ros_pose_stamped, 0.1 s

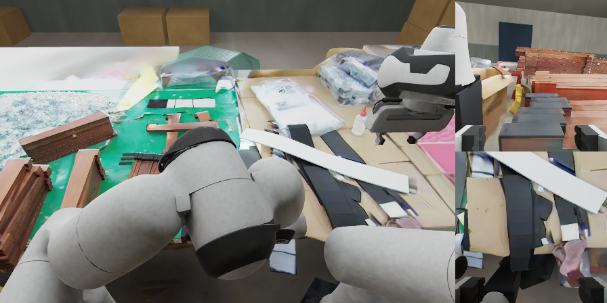R 320 -470 366, -3 2 -100, 1 -100 -2, 78. L 248 38 60, 7 97 -24, 100 -5 8, 75. Camera -218 24 800, 76 -5 -65, -6 -100 1
right_pose: {position: {x: 0.3197, y: -0.4704, z: 0.3662}, orientation: {x: -1.000, y: -0.007, z: 0.014, w: 0.008}}
right_gripper: {position: 0.0777}
left_pose: {position: {x: 0.2485, y: 0.0375, z: 0.0599}, orientation: {x: -0.554, y: -0.559, z: -0.468, w: 0.403}}
left_gripper: {position: 0.0755}

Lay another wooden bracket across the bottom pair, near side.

right_pose: {position: {x: 0.3197, y: -0.4704, z: 0.3662}, orientation: {x: -1.000, y: -0.007, z: 0.013, w: 0.008}}
left_pose: {position: {x: 0.2493, y: 0.0434, z: 0.0607}, orientation: {x: -0.558, y: -0.563, z: -0.465, w: 0.395}}
left_gripper: {position: 0.0778}
